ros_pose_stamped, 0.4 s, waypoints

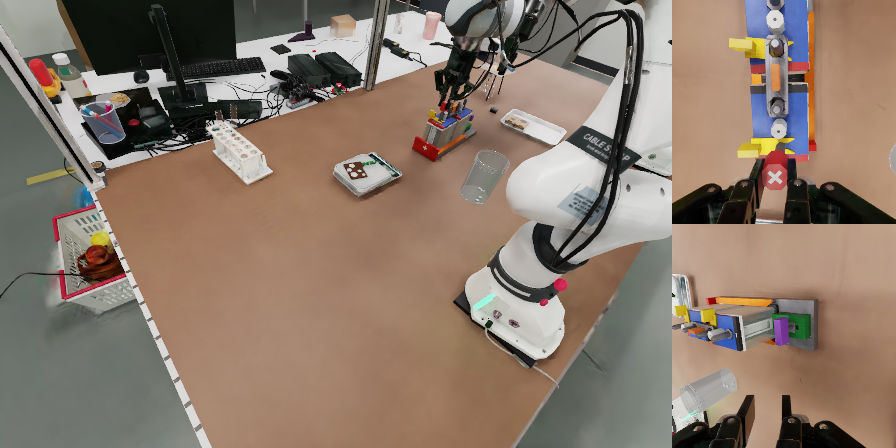R 499 -170 230, -20 59 -78, 0 -80 -61, 27. L 494 168 191, 1 0 -100, -100 -6 -1, 22. Camera 4 1103 672, 47 -47 -75, -64 -76 8
right_pose: {position: {x: 0.4986, y: -0.1702, z: 0.2300}, orientation: {x: -0.943, y: -0.032, z: 0.097, w: 0.318}}
right_gripper: {position: 0.0269}
left_pose: {position: {x: 0.4939, y: 0.1681, z: 0.1912}, orientation: {x: -0.727, y: 0.687, z: -0.003, w: 0.005}}
left_gripper: {position: 0.0223}

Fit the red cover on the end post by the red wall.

right_pose: {position: {x: 0.4986, y: -0.1700, z: 0.2300}, orientation: {x: -0.943, y: -0.032, z: 0.097, w: 0.318}}
right_gripper: {position: 0.0271}
left_pose: {position: {x: 0.4933, y: 0.1667, z: 0.1810}, orientation: {x: -0.729, y: 0.684, z: -0.003, w: 0.001}}
left_gripper: {position: 0.0000}
